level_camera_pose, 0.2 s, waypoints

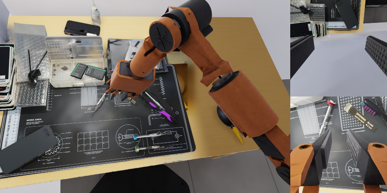R -14 531 240, -22 97 12, 97 22 -1, 24. L -325 268 140, 2 100 -3, 11 -3 -99, 73. Camera 608, 12 90 41, 99 -13 0
R496633310478597512597522499024 L419567285502600497511497401073

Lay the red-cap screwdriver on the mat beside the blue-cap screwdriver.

R491633315478596515592526470026
